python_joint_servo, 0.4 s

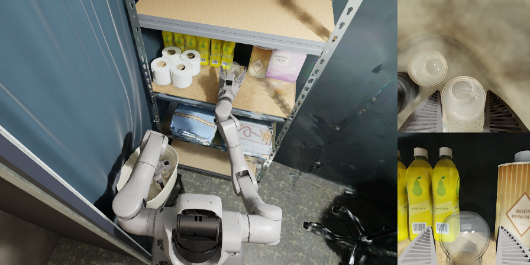R joints -13 3 -19 -101 14 -48 -38, 819 -133 683, 98 -17 -4, -17 -98 1, 116. L joints -42 -9 -160 -86 -133 -13 -22, 407 272 59, -4 -6 -100, -86 -51 7, 85. Camera -182 -8 1538, 56 3 -83, 6 -100 1
right.servo_j([-0.226, 0.058, -0.333, -1.760, 0.247, -0.839, -0.660])
right.gripper.move(0.116)
left.servo_j([-0.739, -0.166, -2.795, -1.499, -2.318, -0.226, -0.387])
left.gripper.move(0.085)

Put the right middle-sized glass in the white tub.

right.servo_j([-0.227, 0.062, -0.330, -1.760, 0.249, -0.836, -0.658])
right.gripper.move(0.111)
left.servo_j([-0.737, -0.165, -2.794, -1.497, -2.320, -0.224, -0.389])
left.gripper.move(0.114)
